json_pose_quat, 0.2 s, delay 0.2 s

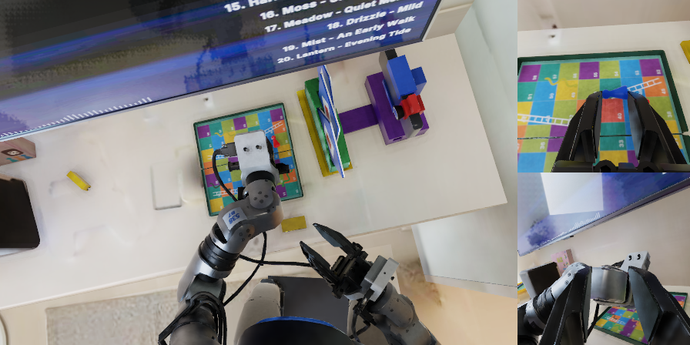R 186 -5 164, 61 70 37, 79 -55 -27, 30. L 366 98 30, 81 15 -57, 18 -98 0, 21. Camera 156 -6 850, 18 12 -98, 3 -99 -12
{"right": {"position": [0.186, -0.005, 0.164], "rotation": [0.449, -0.541, -0.158, -0.694], "gripper": 0.030}, "left": {"position": [0.366, 0.098, 0.030], "rotation": [0.042, -0.881, -0.080, -0.464], "gripper": 0.021}}

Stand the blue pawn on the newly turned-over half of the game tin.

{"right": {"rotation": [0.449, -0.540, -0.158, -0.694], "gripper": 0.031}, "left": {"position": [0.357, 0.100, 0.025], "rotation": [0.047, -0.880, -0.091, -0.463], "gripper": 0.000}}
